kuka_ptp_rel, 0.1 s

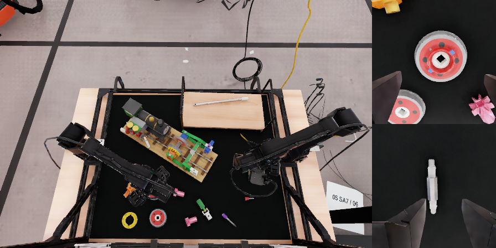R joints 19 78 48 -59 -2 -58, -73 -265 88, -3 0 -100, 21 98 0, 34. L joints -28 108 74 -57 0 -162, -158 160 68, 0 0 -100, 70 -72 0, 79. Camera -297 6 1043, 41 1 -91, 1 -100 -1

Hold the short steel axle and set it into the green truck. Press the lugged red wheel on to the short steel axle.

R: PTP_REL {A1 0.29, A2 -0.10, A3 -0.55, A4 0.37, A5 0.19, A6 0.11}
R: GRIP(33.5)
L: GRIP(79.8)
